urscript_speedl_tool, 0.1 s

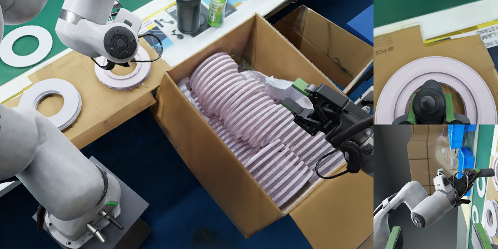R 230 545 329, -72 0 69, 0 100 0, 72. L -229 729 620, -26 74 62, 92 1 39, 26. Camera 863, 0 91 42, 100 0 0

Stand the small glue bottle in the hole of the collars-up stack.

speedl(in_tool([0.000, 0.000, 0.000, 0.00, 0.00, 0.00]), a=5) # right
rq_move(52) # right
speedl(in_tool([-0.027, 0.002, 0.028, 0.00, 0.00, 0.00]), a=5) # left
rq_move(255) # left
